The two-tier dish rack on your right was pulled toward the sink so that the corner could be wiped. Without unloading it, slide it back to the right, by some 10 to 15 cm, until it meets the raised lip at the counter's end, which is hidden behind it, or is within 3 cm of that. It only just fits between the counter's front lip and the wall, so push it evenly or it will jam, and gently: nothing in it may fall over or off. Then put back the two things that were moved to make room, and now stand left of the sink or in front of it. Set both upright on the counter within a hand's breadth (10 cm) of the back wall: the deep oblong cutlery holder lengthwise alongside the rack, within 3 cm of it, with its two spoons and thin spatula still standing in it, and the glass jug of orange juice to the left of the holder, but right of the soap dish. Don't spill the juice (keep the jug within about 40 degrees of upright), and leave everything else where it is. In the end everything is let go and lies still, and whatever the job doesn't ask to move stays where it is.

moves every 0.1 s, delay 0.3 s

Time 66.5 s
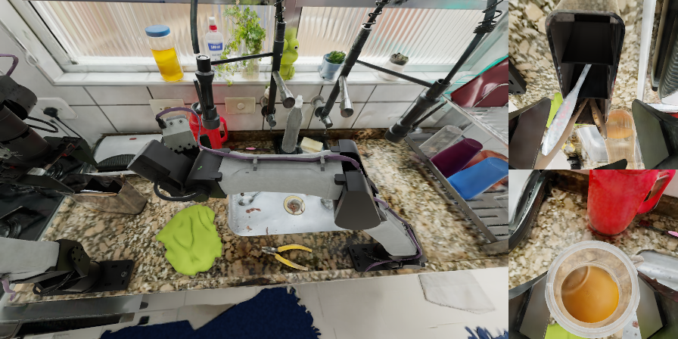C553 R458601338476534591595491529077 L387603319497600499507501600087

R500477503503503506490
R499490503501502504490
R498504502
R498512500
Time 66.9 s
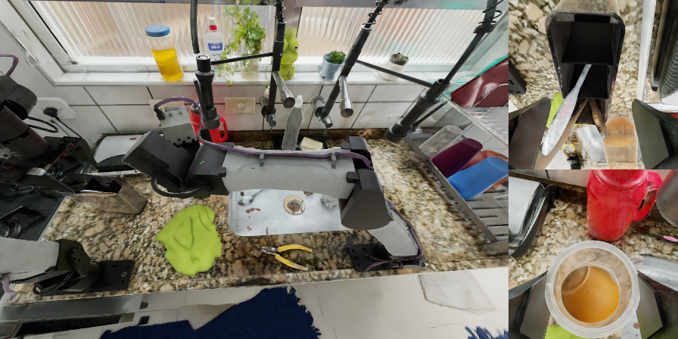C553 R459592337475530592596495527077 L387603319497600499507501600087

R498513500
R498513500
R508514498502501498490 L500509497
R518515495505503497490 L499519495500501499500
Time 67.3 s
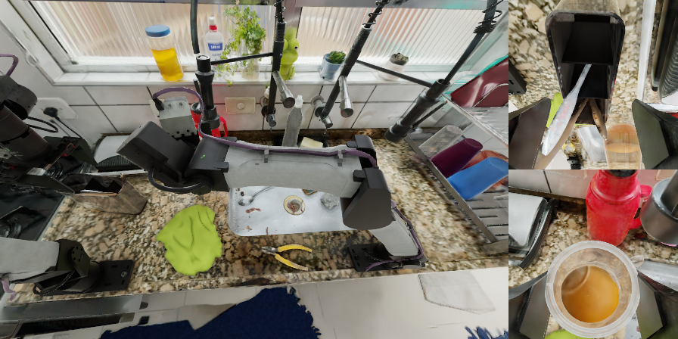C553 R459588338476528593597498525077 L387603319497600499507501600087

R532512491506505497490 L498529495
R539499489507505499490 L498533498
R531484491507504503490 L498524503504502501500
R532475494506504506490 L498517505504502501500
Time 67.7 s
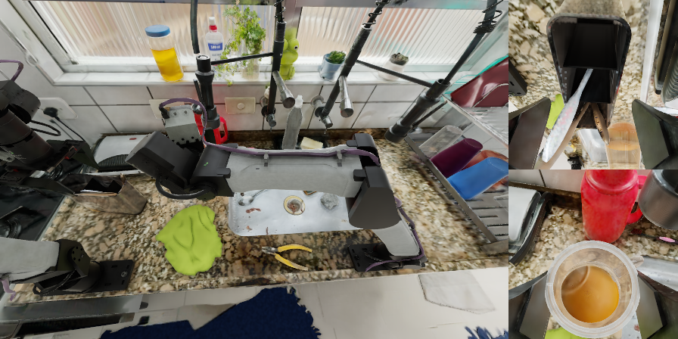C553 R462594337478528593597495524077 L387607318498600497507503600087

R535475497505503507490 L497512506505501501500
R544484496503503504490 L498513504504501501500
R534493498503503501490 L499510502
R532498500501502500490 L499506502
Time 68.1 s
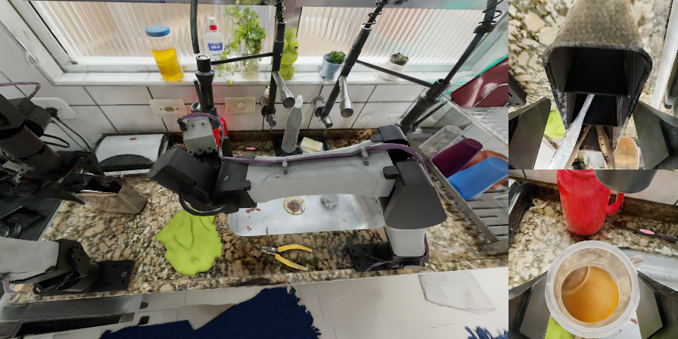C553 R473594334480525595597493522077 L387614317498600497507503600087

R534501501 L499502502
R543503501499500499490 L500502501
R535502501 L501502500
R533500504498499500490 L501502499501501500460
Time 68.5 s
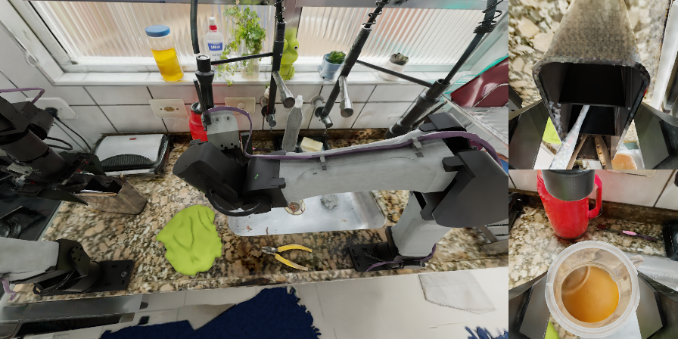C553 R484589333481523596598496520077 L386616318498600498507502600087

R535502506497499501490 L501502499501501500460
R542507506496498499490 L500500499501501500460
R534509505497498498490 L500500499500501500460
R532509505497498498490 L500500499500501500460
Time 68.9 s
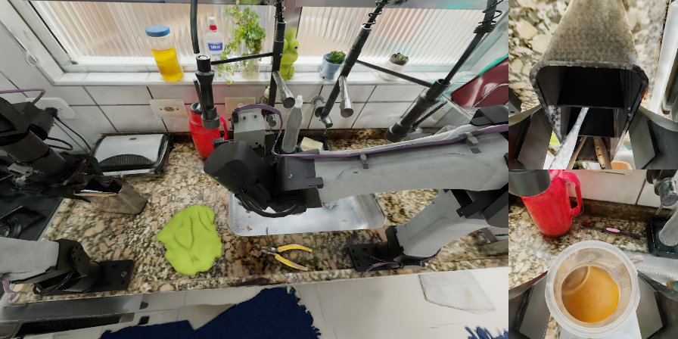C553 R497587332482523596598497520077 L386617318497600499508501600068

R532510505496496497490 L500500499500500500460
R537512505496496497490
R529511505497496496490
R528510505497496497490
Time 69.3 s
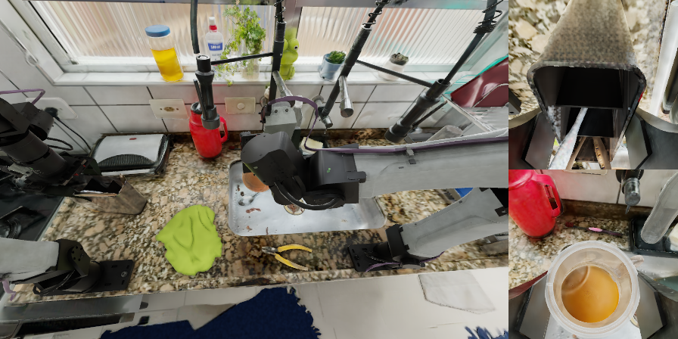C553 R510585334482524595598499518077 L386617318497600499508501600064

R528512504497495497490
R534514504496494497490
R524513503497495496490
R523511504497495496490
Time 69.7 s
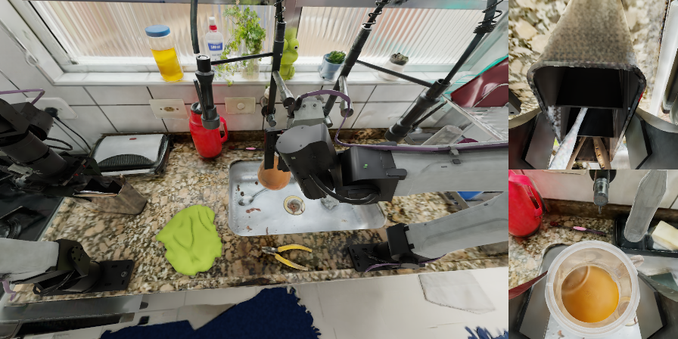C553 R522584336482525595598500518077 L386617318498600500508501600064

R523514503496494496490
R532518503495494495490
R527517503496494494490
R526517502496494493490 L500495500
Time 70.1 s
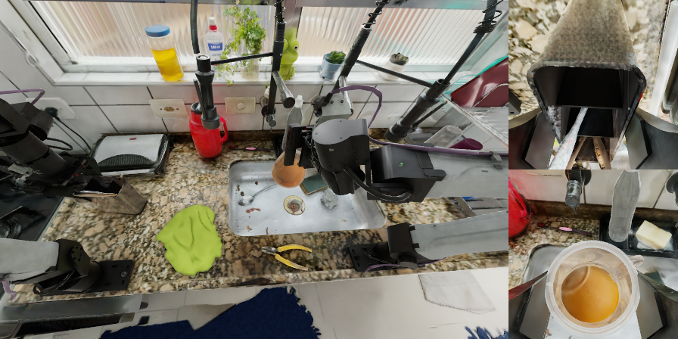C553 R534583338482525595598502518077 L386617318498600500508501600064

R525520501496492493490 L500489500
R530522501495492494490 L500484500
R520521500495492493490 L500484500
R518520500495492493490 L500473500
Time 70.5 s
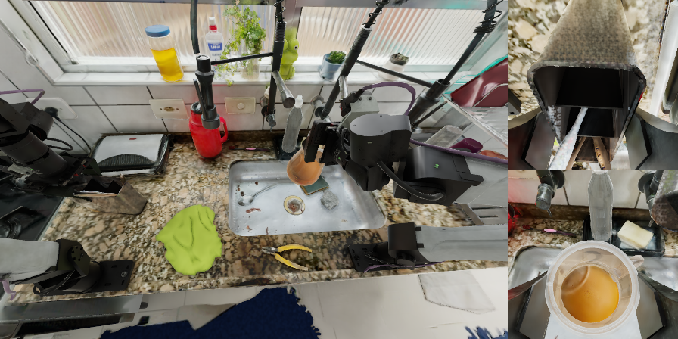C553 R547582340483525595599503516077 L386617318498600500508501600064

R517520499495490494490 L500463501
R524522499495490496490 L500455500
R530520499495491495490 L501465498
R527520498495491495490 L503477494
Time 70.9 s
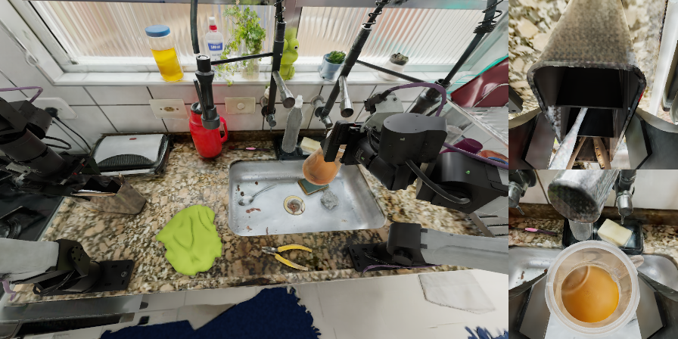C553 R560582340485525596599502514077 L386615318497600500508501600064

R522520497495489495490 L504487492497500499490
R506520497494487496490 L503488494
R505520496495486496490 L502488497
R507518496495486497490 L501488498
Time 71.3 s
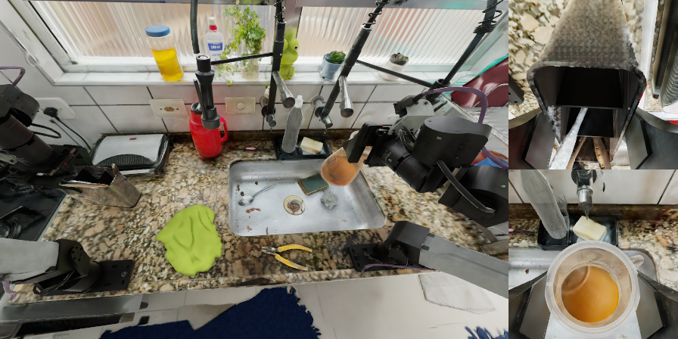C553 R577584340491525596600502509077 L386608319497600501509500600064

R506515496496486499490 L501489499
R510513496497488498490 L501493499
R506512496497486499490 L501496499
R504512496498485500490 L501498499
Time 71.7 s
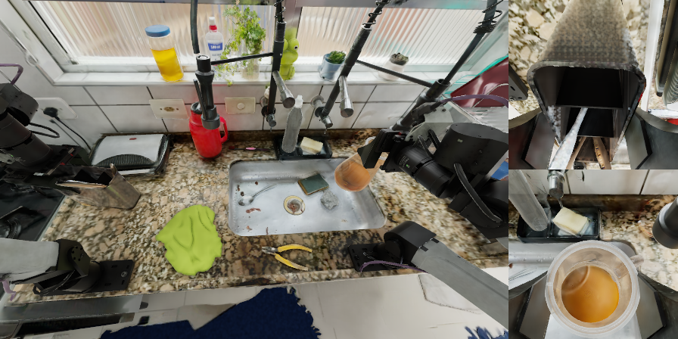C553 R589587338495528596600500505077 L386606318497600499509501600064

R503510497498485500490
R500507499499483500490
R499505501500481501490
R503501505501481501490
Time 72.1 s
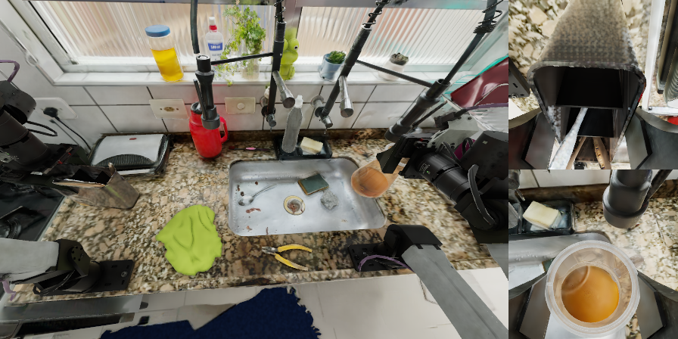C553 R602589334505530595600499495077 L386605318498600499509502600064

R506499508502480501490
R508497516503477501490
R511492522505475501490
R510485525508474500490
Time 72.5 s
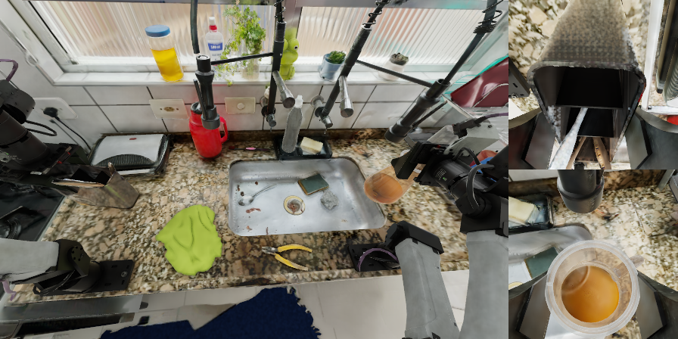C553 R612591331512533594599498488077 L386605318498600499509501600064

R513475534512473498490
R516467540515474496490
R516467543516474496490
R514469546516475497490
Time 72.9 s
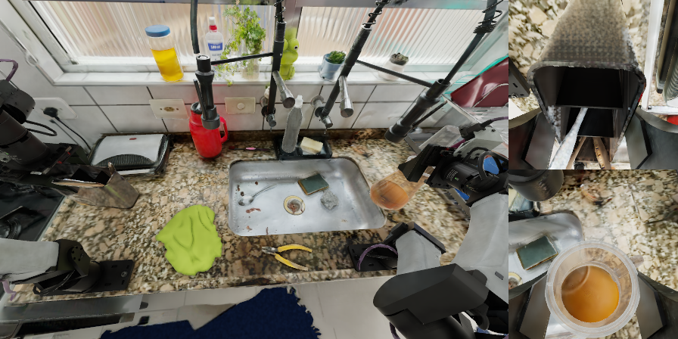C553 R622598332507542591600504491077 L386605318498600499509501600064

R512472549515476498490
R510474551514476500490
R501477541513477500490
R494478543513477501490
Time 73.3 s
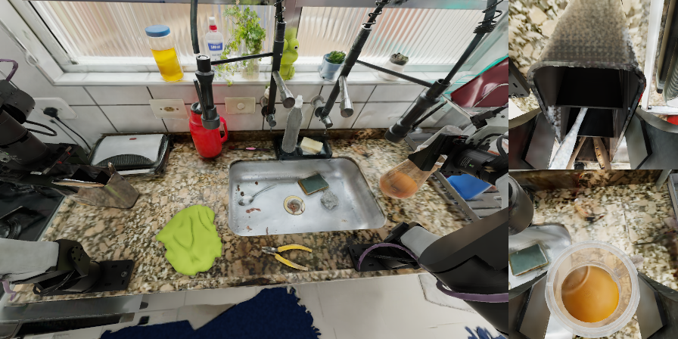C553 R632595342499540592600502500077 L386605318498600499509501600064

R489481546512477502490
R488483555511475503490
R488485543510479504490
R485486542510480504490
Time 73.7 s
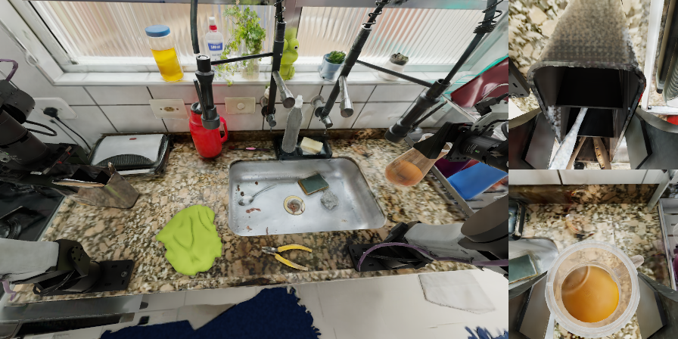C553 R638592352494538592600500507077 L386605318498600499509501600064

R480487544510480504490
R477489549509480504490
R472492550508480504490
R469494548508482504490
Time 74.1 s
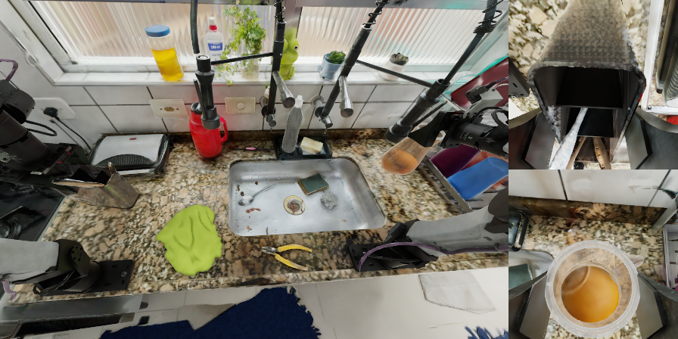C553 R638591364485537592599499516077 L386605318498600499509501600064

R469495546507483504490
R469502543507484503490
R473506538507485503490
R477508533507486503490
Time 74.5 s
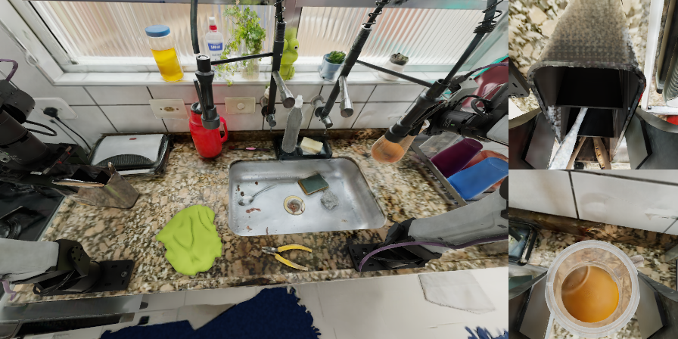C553 R632591377476535590597500526077 L386605318498600499509501600064

R482504526507487503490
R486503521507488503490
R488502518508489502490
R489504517508489502490
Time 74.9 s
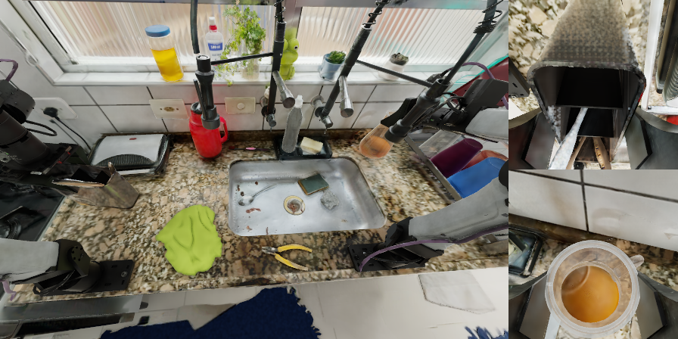C553 R626596385471536589595501531077 L386605318498600499509501600064

R488506515508488503490
R486509513507488504490
R485511511506488504490
R484512510505488504490
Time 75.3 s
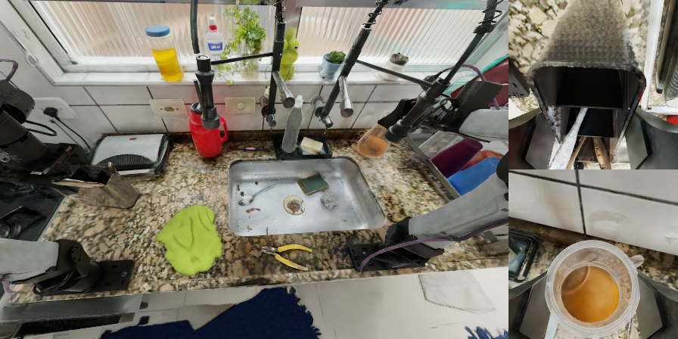C553 R626597387472536589595500530077 L386605318498600499509501600064

R483515508504488504490
R482516507504488504490
R482514505503488505490
R482513504503488505490
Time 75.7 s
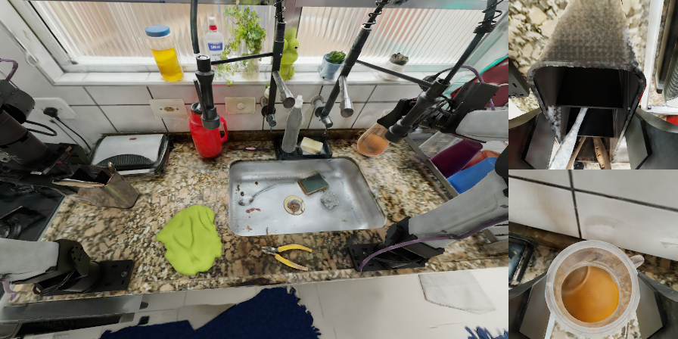C553 R627598390472533590595498530077 L386605318498600499509501600064

R482512503503488505490
R482512503503488504490
R482512503503488504490
R482511502503488504490
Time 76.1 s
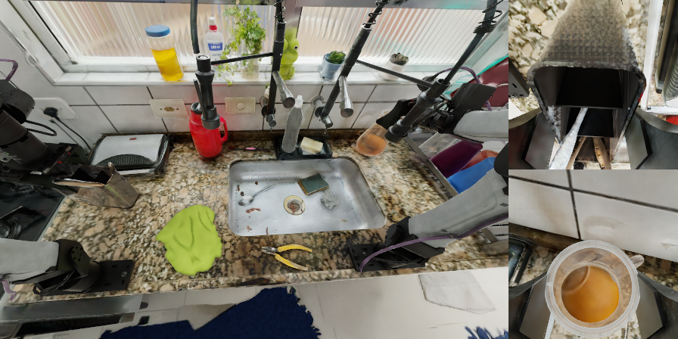C553 R627599390472533590595498530077 L386605318497600499509501600064

R483505500503488504490
R484500499503489504490
R486500497501491504490
R488500496501493503490
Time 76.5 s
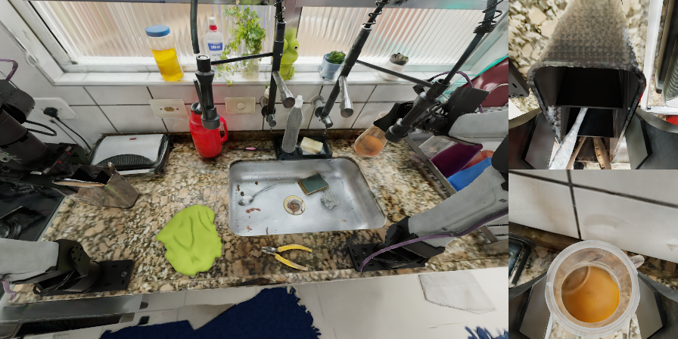C553 R626602392470532590595498532077 L386605318497600499509501600064

R491500496500495502490
R494500497500496502490
R497500498
hold
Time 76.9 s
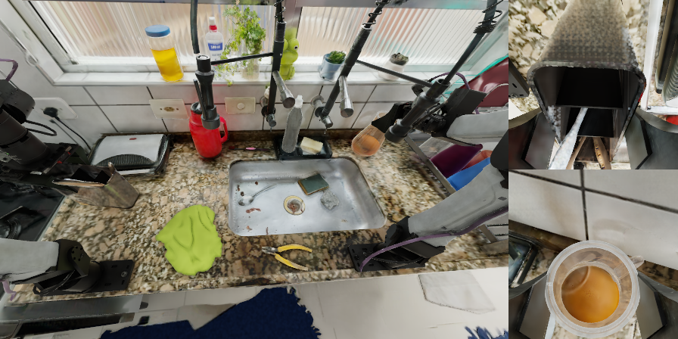C553 R624602392465530589593500537077 L386605318497600499509501600064

hold
hold
hold
R501502500
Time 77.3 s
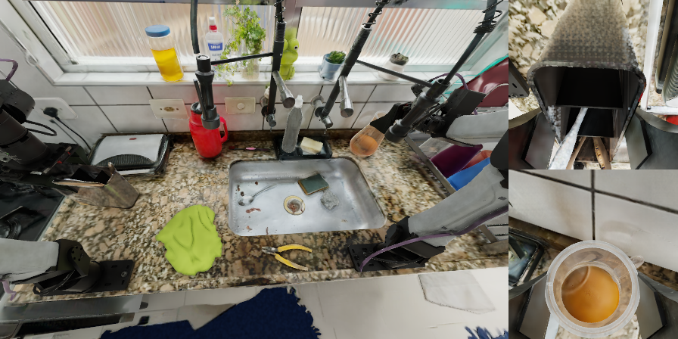C553 R622601392461528588591501541077 L386605318497600499509501600064

R501504500
R501506500
R501508500
R501510500
R502512500
R502514499
R500500500500500500490
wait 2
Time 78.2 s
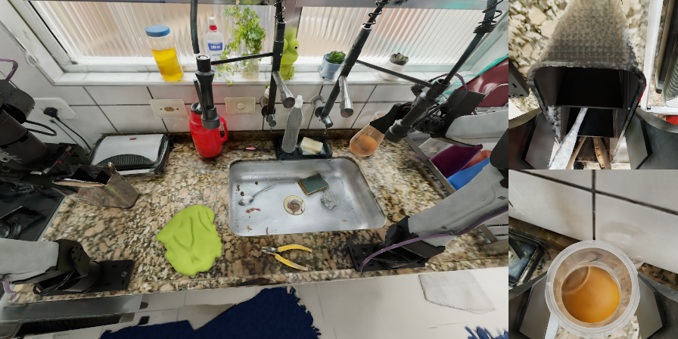C553 R622602392460528587591500541077 L386605318497600499509501600064

hold
R501502500
R501504500
R501503500500500500514
R501503500500500500511
R501503500500500500510
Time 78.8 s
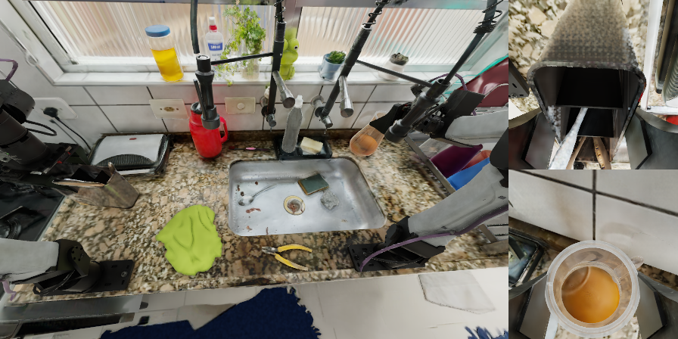C553 R622602392460527588591500542077 L386605318497600499509501600064

R502509498497502501500
R502512497495503501500
R502513497494503502500
R503513497494503502500
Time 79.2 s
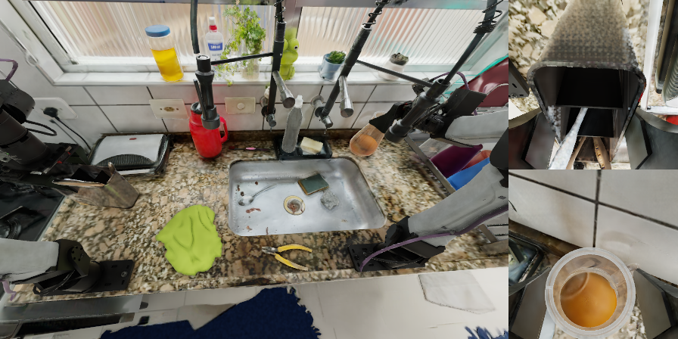C553 R621599393458524588590497544086 L386605318497600499509501600064

R503513497494503502500
R506508487494503502500
R510503478495503501500
R514494467497502501500 L507500499
R516486458 L514500497
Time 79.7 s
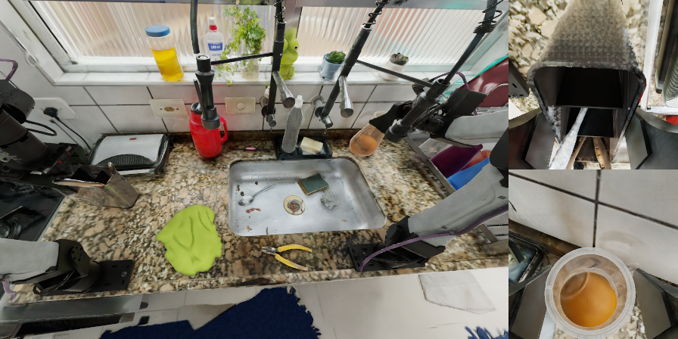C553 R621600392458524588590497544086 L386605318497600499509501600064

R511484460 L517500496
R510489459500497501500 L525501496
R507497457499495503500 L531504496498500498490
R505502460499494505500 L530506495496500498490
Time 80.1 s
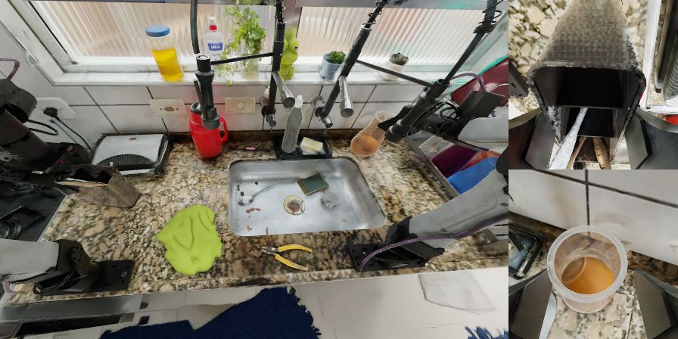C553 R628597385463526589592498539086 L387604318496600500509500600064

R496507458501494506500 L534507493495500497490
R486510455503492506500 L539507493495500496490
R474513453504492505500 L542506492495501496490
R468511456505492504500 L540504491495501495490
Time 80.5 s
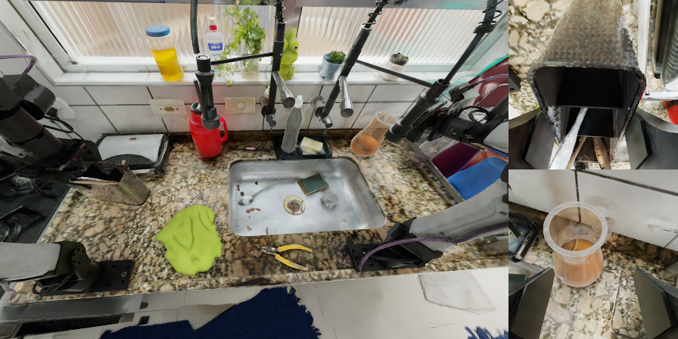C553 R636595375465526590593497537086 L396603320496600503512497599064

R466509464504492503500 L533504490494500495490
R462506469504492503500 L531504490494501495490
R458506472503493503500 L531504490494503496490
R453508470502493503500 L533505490494504497490
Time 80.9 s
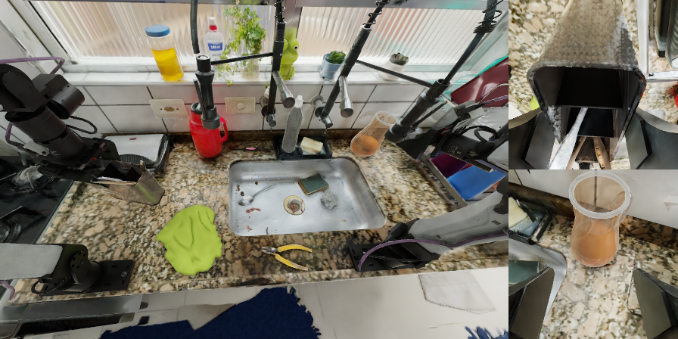C553 R632599362462523589592498540086 L407603321497600504517496599064

R463505478502494503500 L525505491494503497490
R462504480501494504500 L523506492494503498490
R456506481500493504500 L523507492494505499490
R448507477500492505500 L527507492495507500490
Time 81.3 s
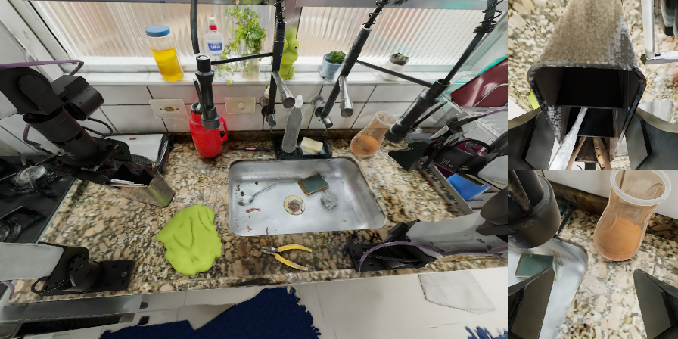C553 R622601353459521589591496542086 L415603320498600504522496597064

R459505482499494505500 L521506493495506500490
R461507483497495505500 L517506494496505501490
R459510483496495506500 L515506494497505501490
R453513480495494506500 L517507493498507502490
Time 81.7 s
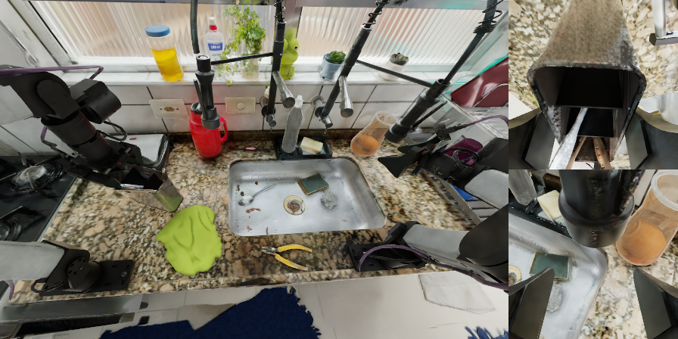C553 R611601348455519587588492547086 L422604318498600503529498596064

R465513484494497506500 L513507495498506502490
R466513487493497506500 L510508496498505502490
R464515488492497506500 L507509498498504502490
R457517486492495505500 L508510497498504502490
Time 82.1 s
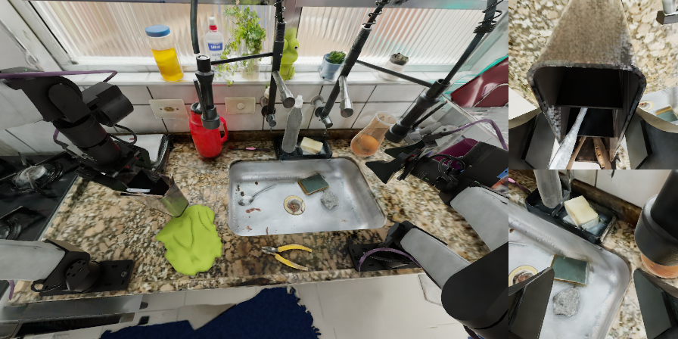C553 R598601344448517584584490554086 L427604316498600502535499593064

R469514490493498504500 L506510498498503501490
R472514493492499504500 L504510499497502501490
R469514495491498504500 L502510499497501501490
R464513494491497503500 L502510499497501501490
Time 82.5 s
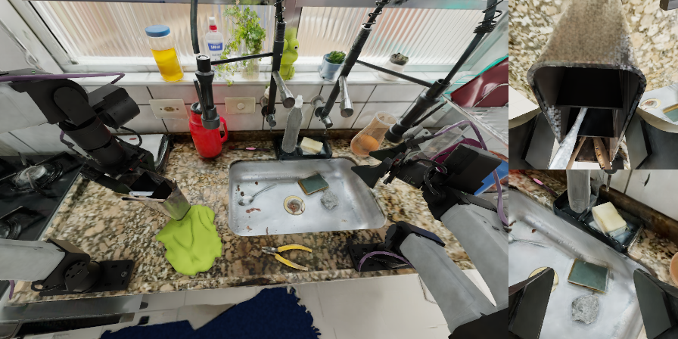C553 R585601340440517578578491562086 L430604315497600503540499592064

R464510495493497502500 L502509499497501501490
R466507498495499501500 L502509499497501501490
R468505500497500501500 L501509498498501501490
R468502501498501501500 L501506498
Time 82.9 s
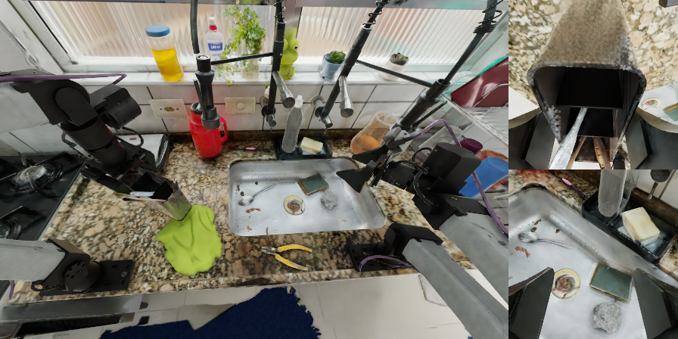C553 R572603337432521570571496570086 L430604315497600503540498592064

R467501502498501501500 L500504497
R465498502499501502500 L499502498
R478494506501504502500 L499501499
R477487507503504503500
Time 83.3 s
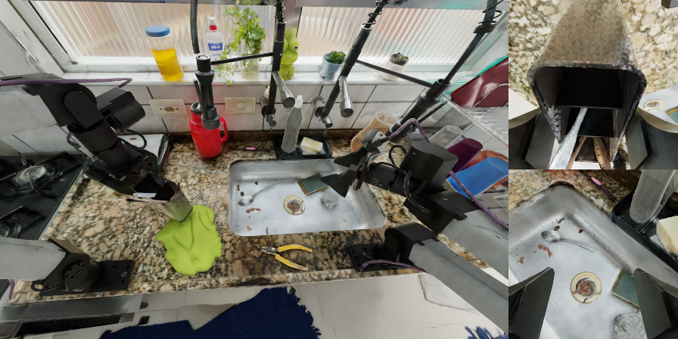C553 R558605333425525561563499578086 L430606316496600502541500591064

R471482505505503504500
R460479501505500505500
R468479504505502506500
R470476506505504507500
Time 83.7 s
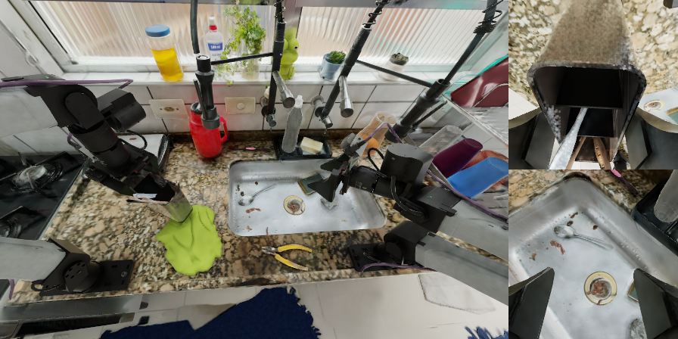C553 R549609330424531557560501580086 L430607315496600501541500591064

R466474504505503508500
R457473499505501508500
R465473502505502508500
R466476501505503508500
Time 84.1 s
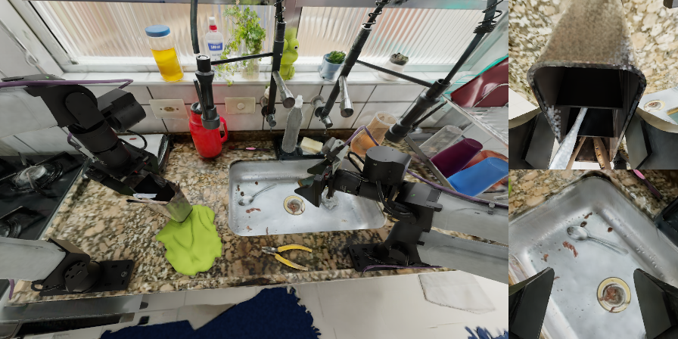C553 R538610326422534552555501583086 L430607315496600501541500591064

R464474499505503509500
R456477494504501509500
R465477498503502509500
R465477499503503509500
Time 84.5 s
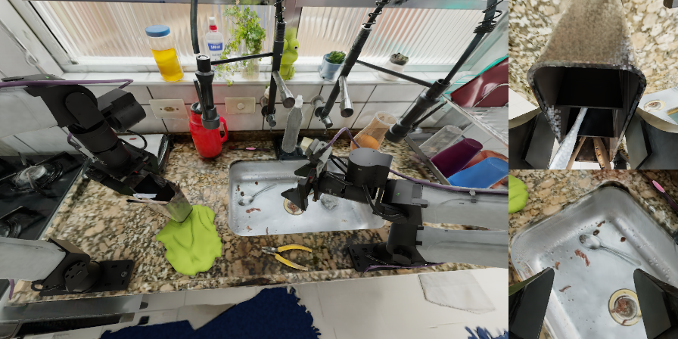C553 R528610323420534549552500586086 L430607315496600501541500591064

R461477497503503510500
R454479491503501509500
R464481495502502509500
R464480495502503510500
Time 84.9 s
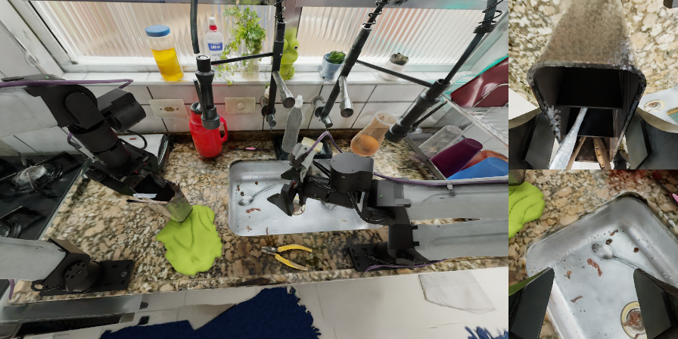C553 R518609319418534546549499587086 L430607315496600501541500591064

R462481494502503510500
R454483489502501509500
R463483493501502509500
R463483494501502509500
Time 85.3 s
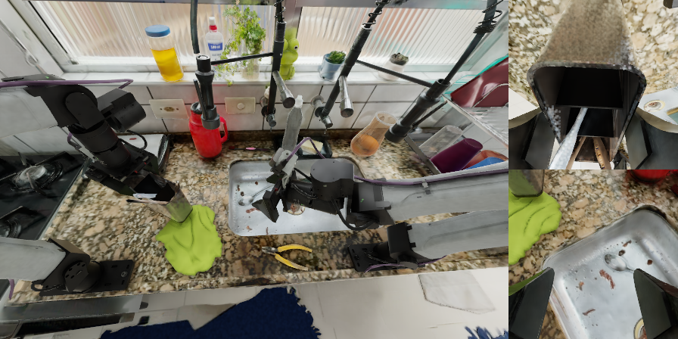C553 R506609314417533544546498589086 L430607315496600501541500591064

R461484492501502509500
R454487488501501509500
R463488490501502508500
R464489492501502509500
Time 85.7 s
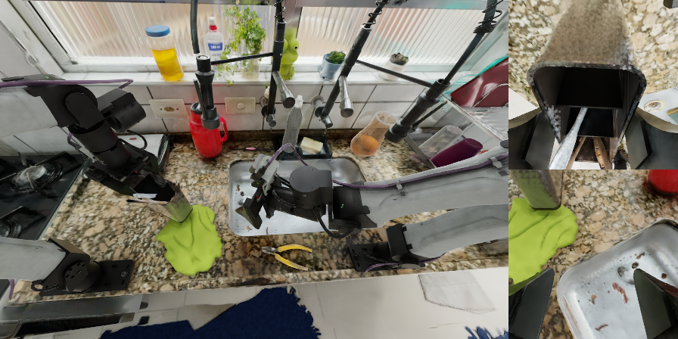C553 R495609310415532542544498590086 L430607315496600501541500591064

R461489493501502509500
R454490491501502509500
R463490493500502508500
R467490495500502508500
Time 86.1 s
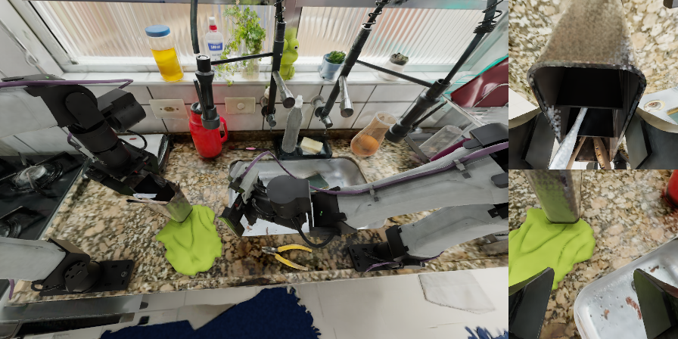C553 R485609306414530541542497591086 L430607315496600501541500591064

R471491499500502508500
R470493499500502508500
R473494498500501507500
R478493498500501507500
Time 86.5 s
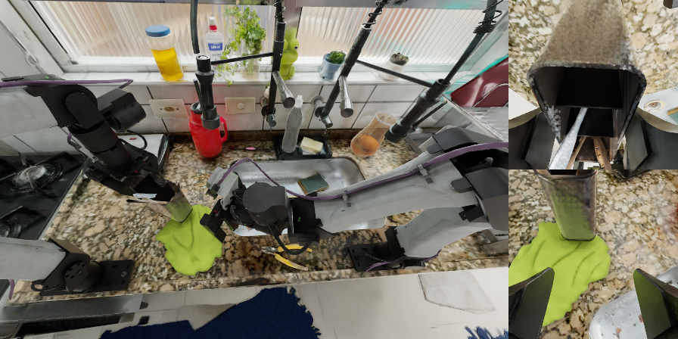C553 R473609303413528540541497591086 L430607315496600501541500591064

R481492499500502507500
R483492500500502507500
R483493500501502506500
R484493501501501506500
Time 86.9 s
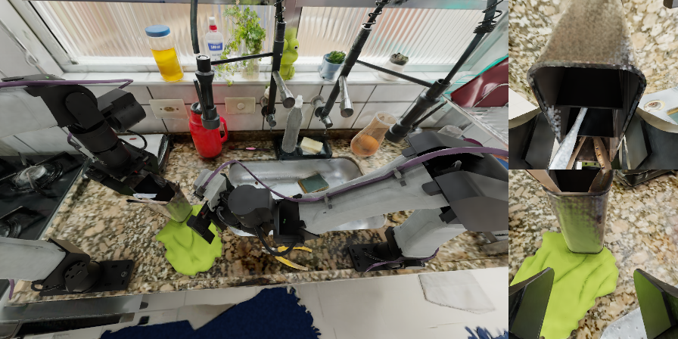C553 R467610302412526539540497592086 L430607315496600501541500591064

R484494501500501506500
R484494501500501506500
R487494500501501506500
R490493500501501505500
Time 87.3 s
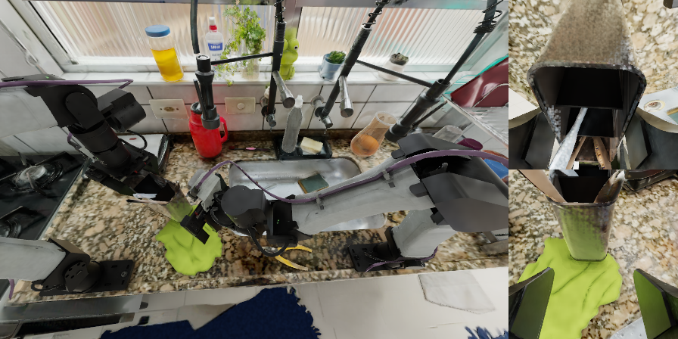C553 R464611302412525540540498591086 L430607315496600501541500591064

R492493500500501505500
R492492500500501505500
R493493500500501505500
R493494500500501505500
